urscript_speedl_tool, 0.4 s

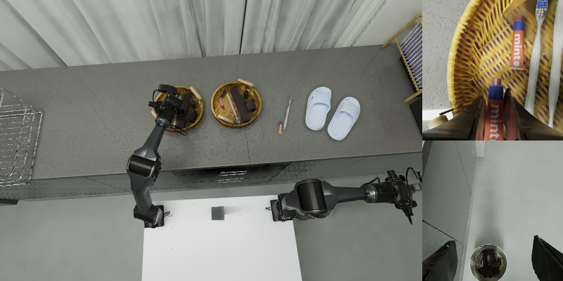R 665 868 99, 66 74 10, 15 -1 -99, 60. L -247 941 489, -33 87 37, 92 39 -9, 12. Camera 1017, -3 94 33, 100 3 0

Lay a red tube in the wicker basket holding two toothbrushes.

speedl(in_tool([0.000, 0.000, 0.000, 0.00, 0.00, 0.00]), a=5) # right
rq_move(103) # right
speedl(in_tool([-0.012, 0.014, 0.033, -0.01, -0.08, 0.02]), a=5) # left
rq_move(238) # left
